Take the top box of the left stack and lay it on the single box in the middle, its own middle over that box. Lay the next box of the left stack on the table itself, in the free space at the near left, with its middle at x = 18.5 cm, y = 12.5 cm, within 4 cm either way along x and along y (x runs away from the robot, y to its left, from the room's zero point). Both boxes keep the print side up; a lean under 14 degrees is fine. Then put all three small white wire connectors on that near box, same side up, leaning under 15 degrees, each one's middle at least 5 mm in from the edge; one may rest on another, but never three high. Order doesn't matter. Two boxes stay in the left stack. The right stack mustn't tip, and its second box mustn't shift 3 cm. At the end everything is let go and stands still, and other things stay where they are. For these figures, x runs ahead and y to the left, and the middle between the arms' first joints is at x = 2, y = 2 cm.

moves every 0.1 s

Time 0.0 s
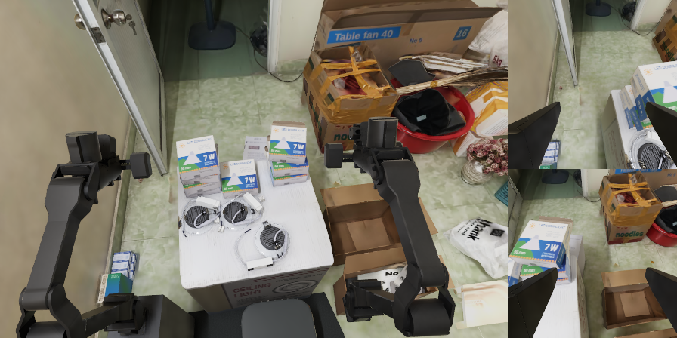C557 R561664374499565576600500502087 L405664366498565576600498504085

R494502500500497498500 L501502500500502502500
R488503501501494496500 L503503500500505504500
R474506502502487492490 L506506499500511508489
R464508502503481489490 L509508499500515511489
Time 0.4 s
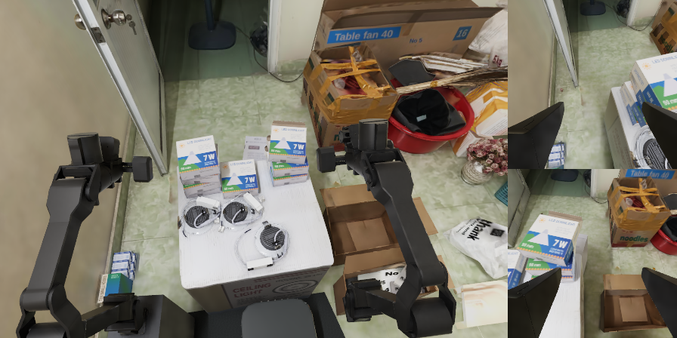C557 R553666374493564576599493515076 L407666366501565576600505494073

R456511501503477487490 L511511499500518513486
R454512501503476486495 L511511499501519514494
R453512502504475485489 L512511500501520514485
R453512502504475485500 L511512500500519514495
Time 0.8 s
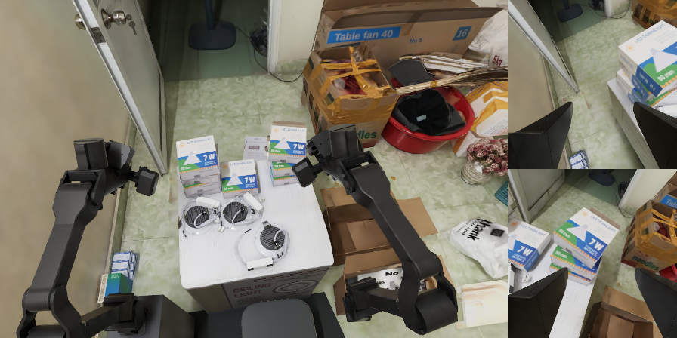C557 R537670374480563575587476543066 L411670366508565575593521472060

R453512502504475486488 L512512499500519514484
R453513502503476486500 L511513499500520515500
R453512502503476486488 L511513499500520515484
R453511502504475485500 L512512499500520514495
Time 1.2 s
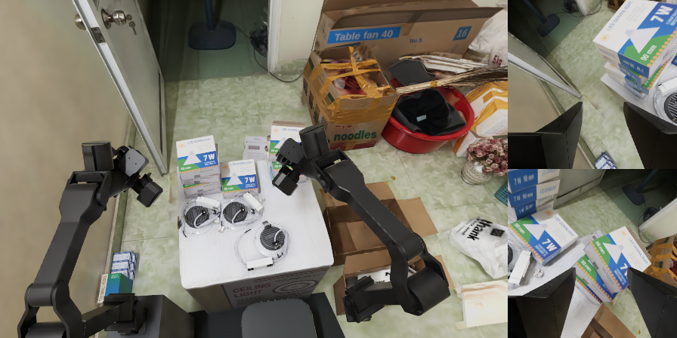C557 R516676375466566567557457570046 L416676365516568571573540445034

R452511502504475485488 L512513499500519514484
R452511502504475486500 L511512499500519514500
R453510501504475486487 L511513499500520514484
R453511501504475486500 L511513499500520514495
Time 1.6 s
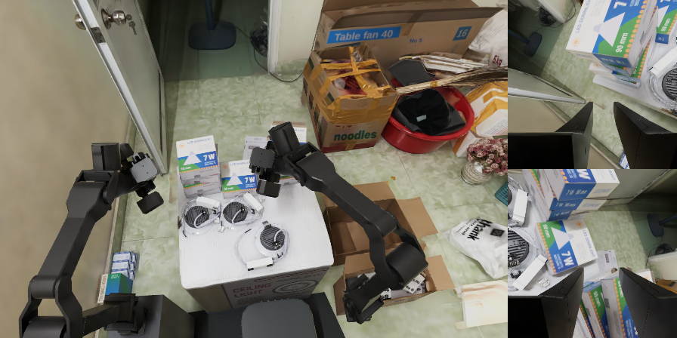C557 R496681376456570556520446582030 L420681365522572566547551428013

R454511502504476486489 L512513500501519514487
R453512503504477486500 L512513502501518514500
R459512507503482489492 L512514508500514510490
R465513511502488493500 L512514514500510507500
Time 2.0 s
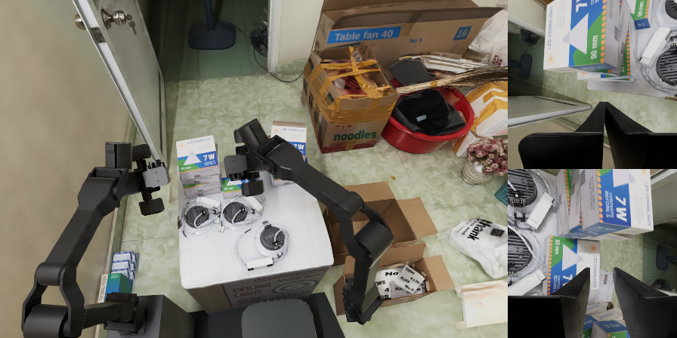C557 R479686378453576546486443581020 L425687367525576560520557420000

R477511511501494497500 L510511514500505503500
R486507509 L507507513
R494503505 L503503507
R498501502 L501500503
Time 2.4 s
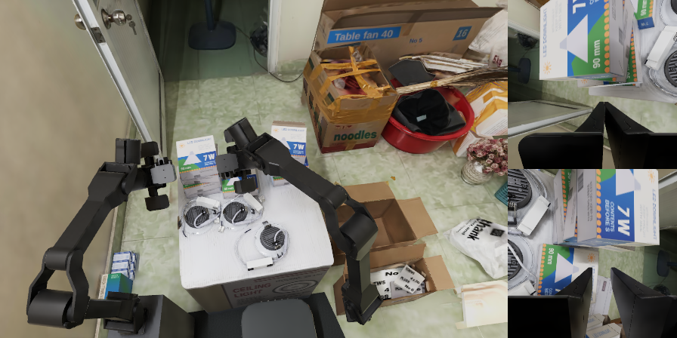C557 R474690381453576544483443580018 L428690371525576559517557420000

hold
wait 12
R498503503 L502504502
R495506505 L504506506
R488511507 L508512510501499500500
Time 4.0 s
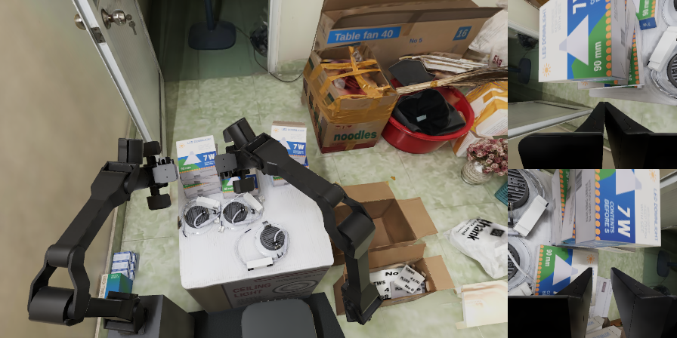C557 R472691382453576544483443580018 L429691372526576560517557420000

R484513508501500501500 L510514513
R483510504 L513511510
R485504500 L512505507
R486498497 L512500503
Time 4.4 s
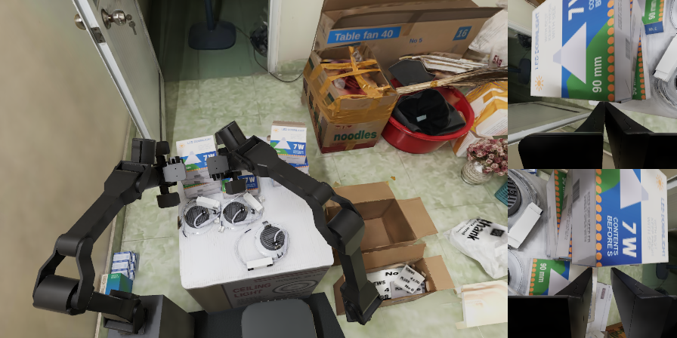C557 R466695383453576545483442579018 L433695376524576560518558420000

R487497495 L511497502
R489495494 L510495501
R489493494 L509493501
R491489494 L509490500
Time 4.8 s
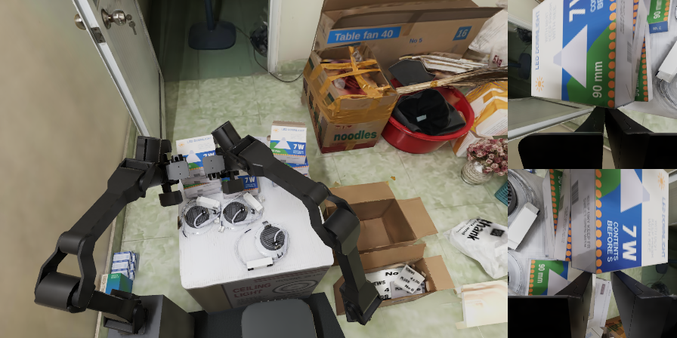C557 R466694383457577547484442580018 L434694376520577561519558420000

R491487494 L508486500
R499487493500497502500 L514487498
R505488492500497502500 L520488497500503498500
R519494490 L535491494501503498500
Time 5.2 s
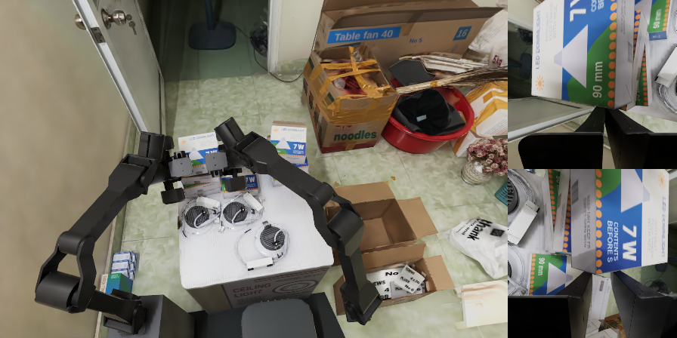C557 R469690383457577547484442580018 L438690376520577561519558420000

R530497489 L545494493501503498500
R538501488500498501500 L552497491500503498500
R539501488 L554497492500503498500
R538503489500498501500 L552499492501503498500
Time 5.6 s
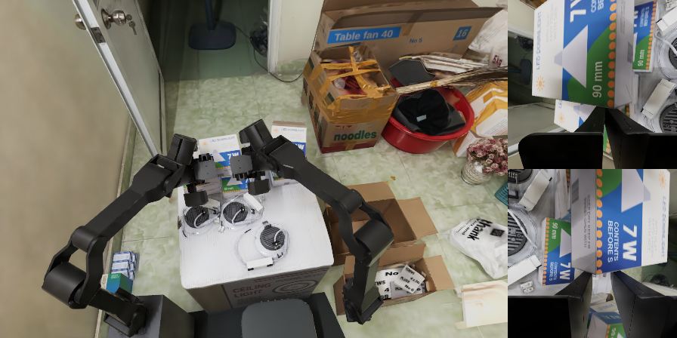C557 R487690380457577548485442580018 L455690373521577560517558420000

R535505489 L550501492501503498500
R527511491 L541508494500503498500
R519517493500498502500 L535514496500502498500
R509516495 L524513498
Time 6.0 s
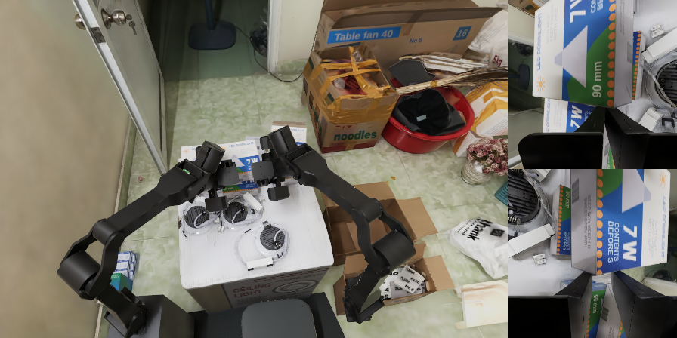C557 R500696378458577548486442580018 L468695372521577560516558420000

R503510495 L518510498
R496503495500497501500 L512503498500503498500
R493499496500497501500 L509500498500503498500
R492497496500497502500 L507497499501502498500
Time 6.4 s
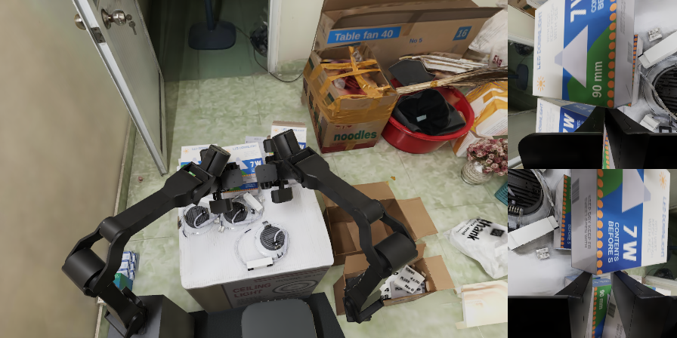C557 R502698378458577548486442580018 L470697372521577560517558420000

R492497496500497502500 L507497498
R493498496499498502500 L507497498
R492497496500497502500 L507496498501502498500
R492497496500497502500 L508496499500502498500
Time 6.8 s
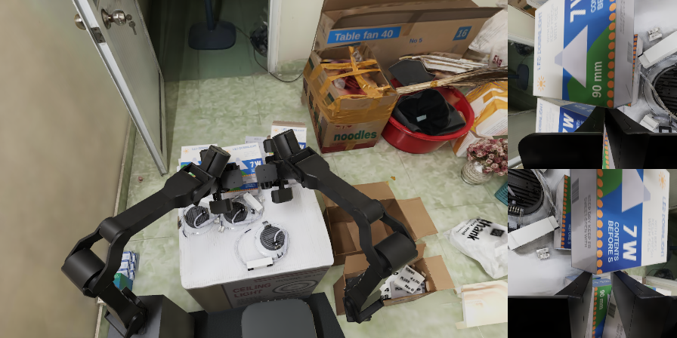C557 R502698378458577548486442580018 L470697371521577560517558420000

R492498496500497502500 L507497499
R492497496500497502500 L508496499501502498500
R492498496500497502500 L507497499501502498500
R492497496500497502500 L507497498500503498500
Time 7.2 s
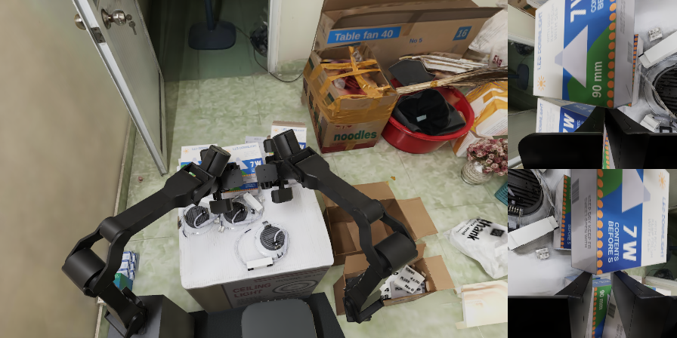C557 R502698378458577548486442580018 L470697372521577560517558420000

R492497496 L507497498500503498500
R492496496 L508496498501502498500
R493497496 L508496498
R493497496 L508497498
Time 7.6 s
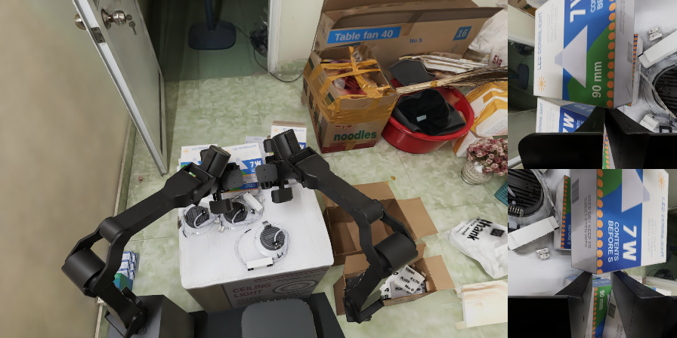C557 R502698378458577548486442580018 L470697371521577560516558420000

R492498496 L507497498500502498500
R492497497 L507497498500502498500
R492502497 L507500500501502498500
R492506498 L507505501501502498500
R491516500 L508515502500502498500
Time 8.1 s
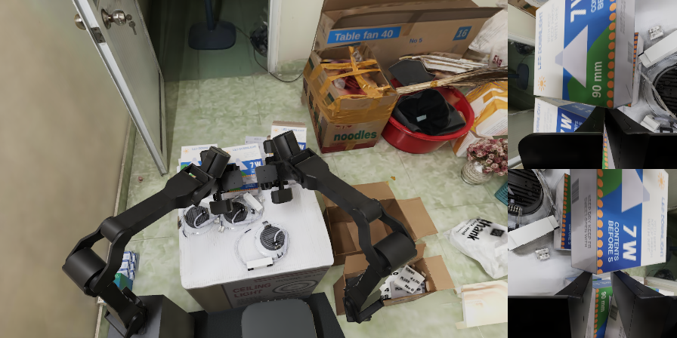C557 R502699378458577548486442580018 L470699372521577561517558420000

R491523502 L507523504500503498500
R491527502 L507526504500502498500
R491526501 L507525504501502498500
R491520500 L507520503501502498500
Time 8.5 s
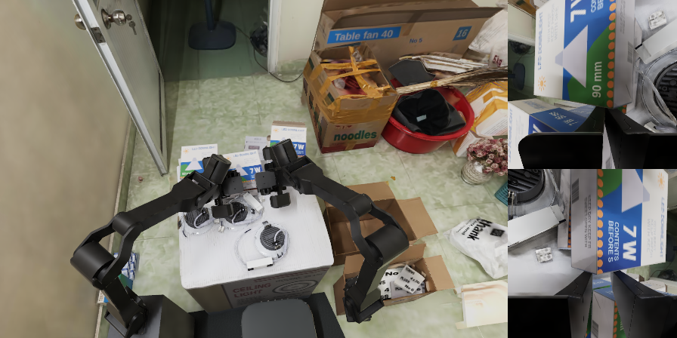C557 R502710380458577548486442581018 L470710374521577560517558420000

R491516500 L507514502501502498500
R493510499 L506509501500503498500
R495507499 L505507500500503498500
R498504499 L502504499501502498500
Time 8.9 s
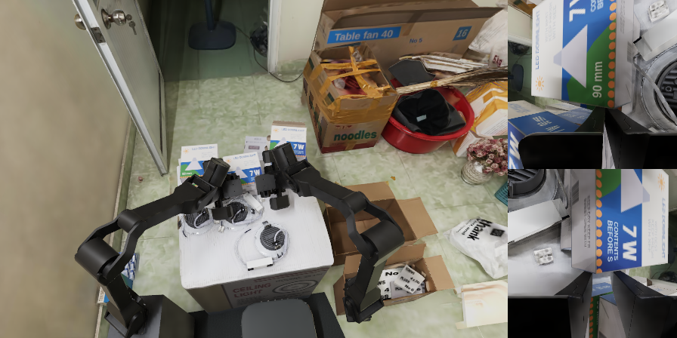C557 R501715381456576547486442580018 L469715375522577560517558420000

R501503499 L499503498
R504503500 L496502498
R506503500 L494503498
R505502501 L495503498
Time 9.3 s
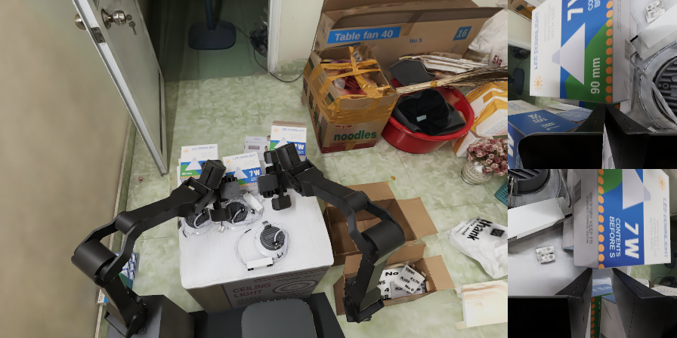C557 R502716381453575546485442580018 L468716374526575560517558420000

R504501501 L495502499
R502500501
hold
hold
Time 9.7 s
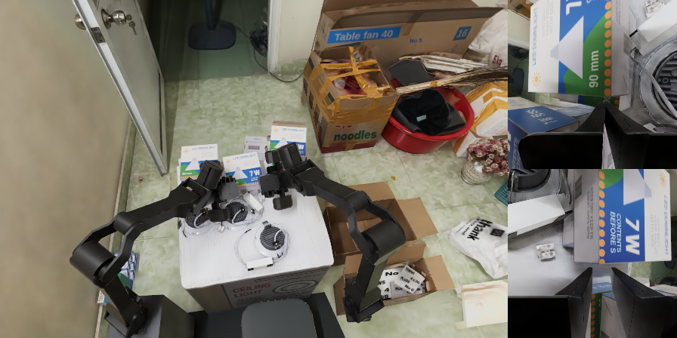C557 R503716381453575545484442580018 L467716374526575560517558420000

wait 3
R500494498 L501494497500500500514
R502489497 L501488493500500500507
R501478494 L497474487499500500512
R501469493 L495463483498501500500
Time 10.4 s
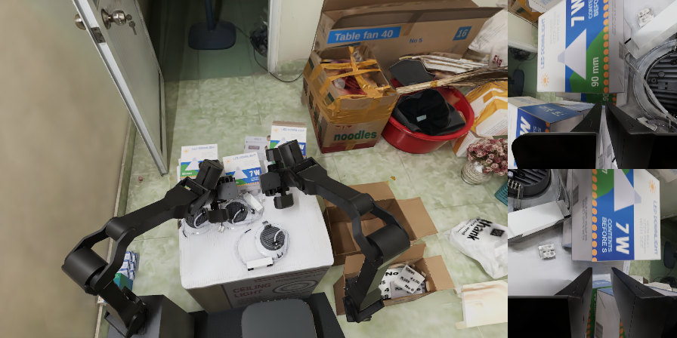C557 R503710379453576545484442580018 L467709370526576559516557420010

R491471496500502500500 L484460485494502500513
R483476500 L475461489491502499500
R471485506499503500492 L464470500489503498509
R466491511498504500492 L459479507488503499509
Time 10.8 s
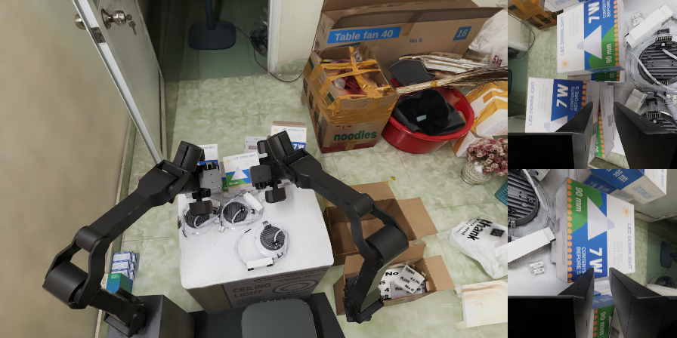C557 R495702380454576546486443581010 L456695368529582549514547413022

R462493512498504500493 L454489516488504499517
R462493512499504500500 L452494521488504499512
R462492510499504500500 L453499523488503498517
R462493510499504500500 L454501522489503499508
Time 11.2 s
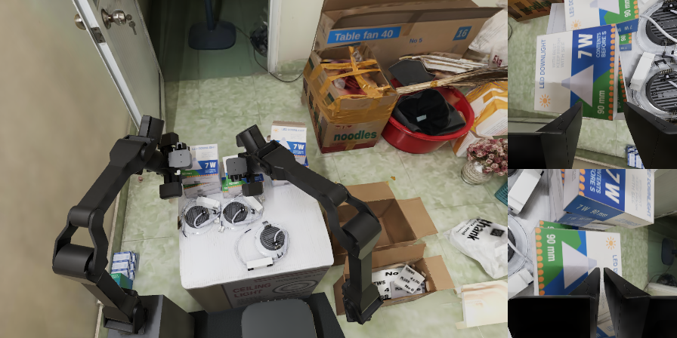C557 R479700385457577547490444582004 L437693376533588533511531406044

R469494506499503500496 L463509518492502499509
R475496503 L470514515495502499500
R487498502 L482514510
R494499501 L489511506
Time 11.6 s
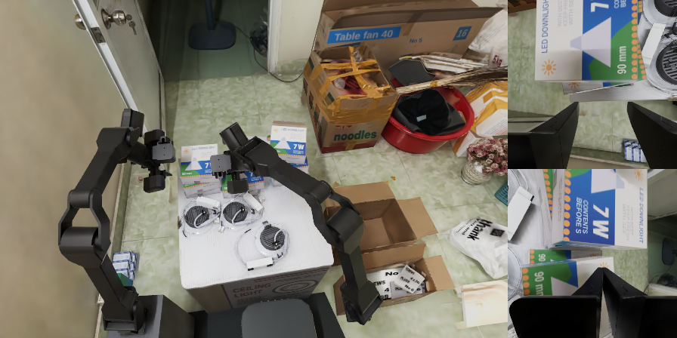C557 R471699386458578547491445583000 L426698381535590526509525404047

L496506503
L499502501
hold
hold
R498504502 L502504502
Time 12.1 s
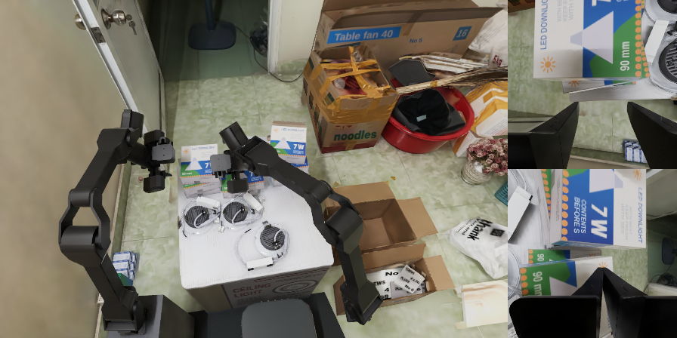C557 R471699386459578548491445583000 L426699382535590526509525404047

R496508503 L503508505
R491512505500501501500 L507512508
R488515506 L510515509500501501500
R486510504 L512511507
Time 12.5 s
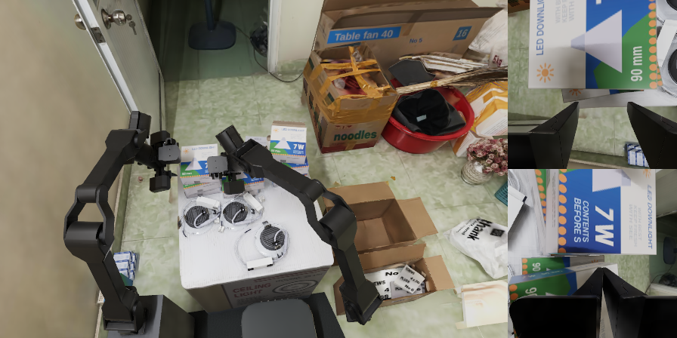C557 R467704388459577548492445583000 L429704384535590526508525403047

R487504501 L512506504
R487498498 L512501502
R487496497 L511499500
R488495495 L510497499
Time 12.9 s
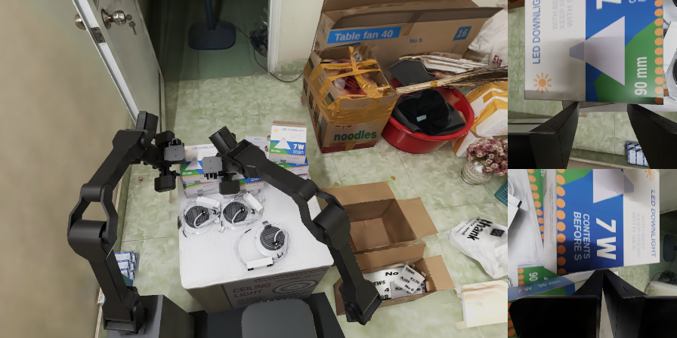C557 R465705389462578549493445583000 L431705385532591527509525404047

R487492494 L512494499
R489489493 L511490498
R491484493 L510487497
R491484485500498503500 L509487490501502497500
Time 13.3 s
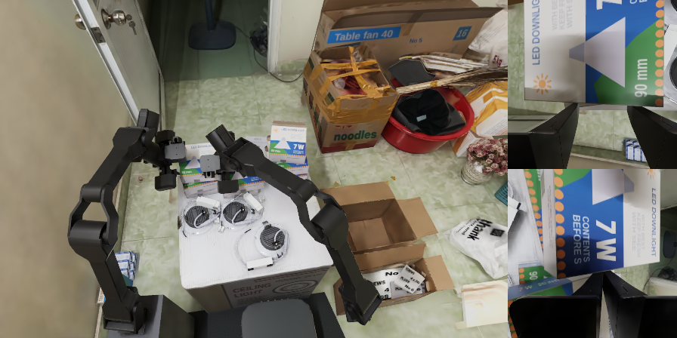C557 R465702388464579550494445583000 L432702384530592527510525404047

R493486480500498503500 L509488484501501497500
R496492465500497502500 L511495468
R497497452499496502500 L513499456
R498501443499496502500 L512502447
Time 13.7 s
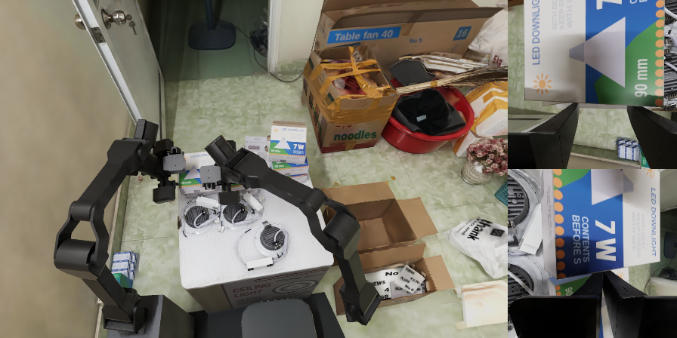C557 R466700375464579549493445583000 L433700371530591527511525404047

R498501440500497502500 L513503443500501498500
R499503439500497502500 L513505442
R500504439499496502500 L513506442499500498500
R500505440499496503500 L513506442
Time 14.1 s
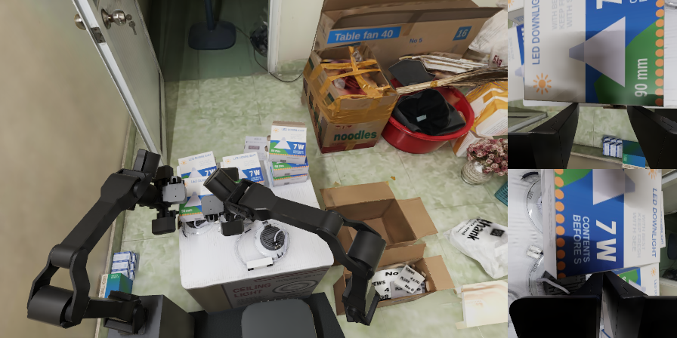C557 R469702352463579549491445583000 L436702348529592527512525404047

R500506440499497503500 L513508442
R500508440499497503500 L512510443
R500508440499497503500 L512509444500500497500
R499509443500497503500 L512511446500500497500
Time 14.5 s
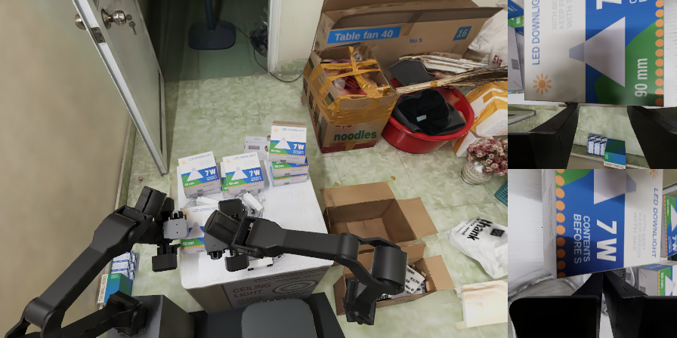C557 R472706329463579548489445582000 L439707325528592528513525404047

R499510445499497503500 L511512448500501497500
R498514456499498503500 L510515460
R496517466499498503500 L509519469
R495513479499498503500 L507515482
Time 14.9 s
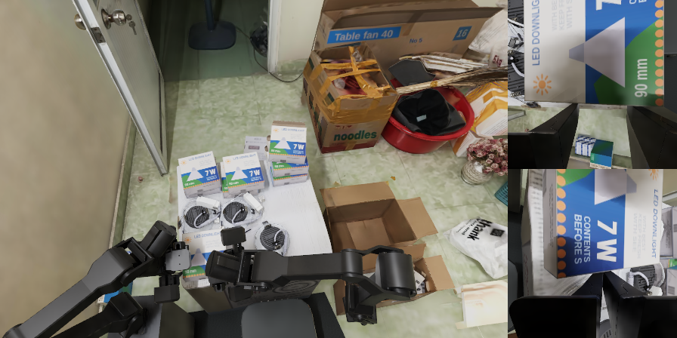C557 R474714314462579548488444582000 L441714309529592528513525404047

R494508487499498503500 L506509490
R493500494499498503500 L505503497
R493497496499499503500 L505498500
R494495498500499503500 L505496501
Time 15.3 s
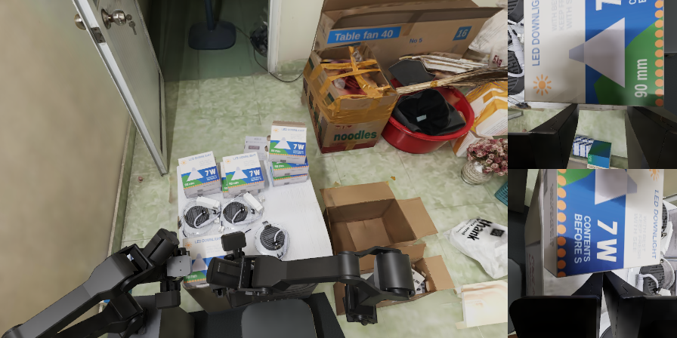C557 R474716312462579547487445582000 L441716308529592528513525404047

R493494497500499503500 L505496501
R494495497499499503500 L505496500
R493494497499499503500 L505496500
R493494497500499503500 L505496500
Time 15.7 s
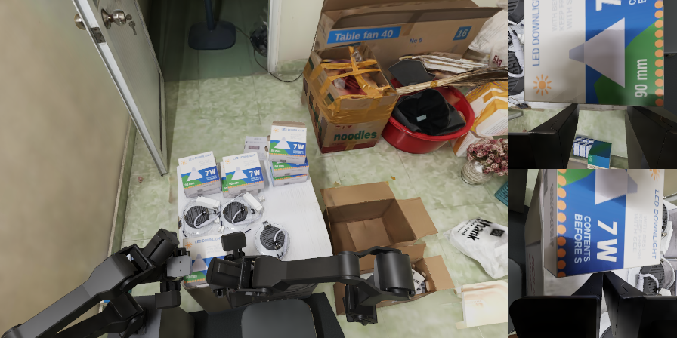C557 R474716312462579547487445582000 L441716307529592528513525404047

R494494498500499503500 L505496501
R494494497499499503500 L505496501
R493495498499499503500 L505496501
R493495498500499503500 L506496500
R493498497500499503500 L505499500
R494501497499498503500 L505502501
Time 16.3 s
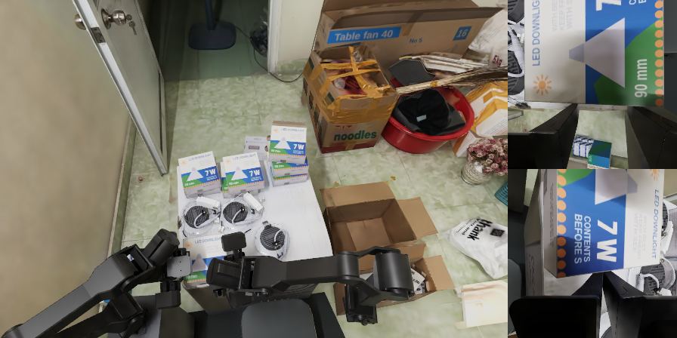C557 R474717312462579547487445582000 L441717308529592528513525404047

R493507498499498503500 L505510501
R493512498500499503500 L505514501
R493513498 L505515501
R493510498500499503500 L505512501
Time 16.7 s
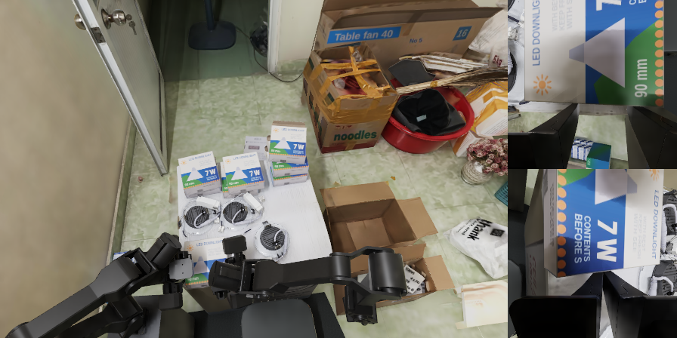C557 R474723312461579547487445582000 L441723308529592528513525404047

R495507498 L504508500
R496503498499499503500 L503505500
R499500499500499503500 L500502499
R502501500 L498501499
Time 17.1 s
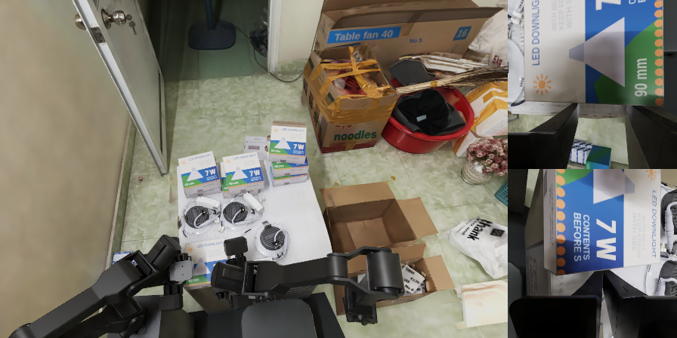C557 R474726312459578547488444582000 L441726307531591528513525404047

R504501500 L496500498
R506502500 L494501498
R506502501 L495501498
R505501501 L496501499
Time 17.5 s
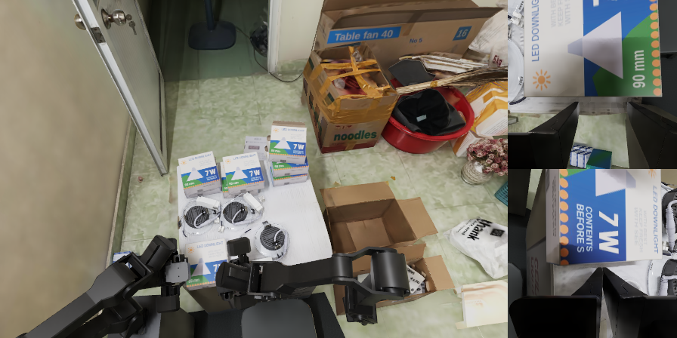C557 R475726312457578546489445583000 L440726307533590528512525404047

hold
hold
hold
hold
R499494500 L498496506
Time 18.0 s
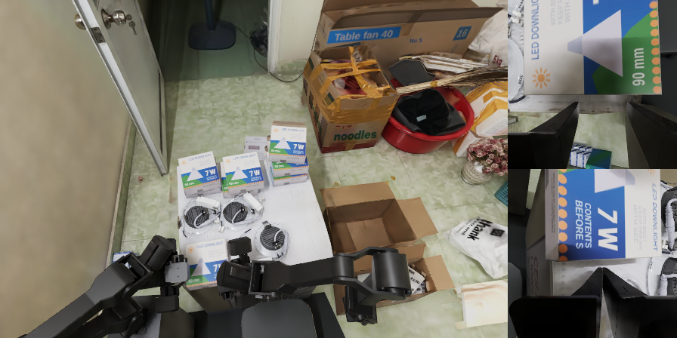C557 R476726312457578546489445583000 L439726307533590528512525404047

R499487501 L495492512500499500500
R499476503500501500514 L487484523500495500500
R499468504499503501505 L481477532500491500500
R496471510496509504505 L472473536500484500500
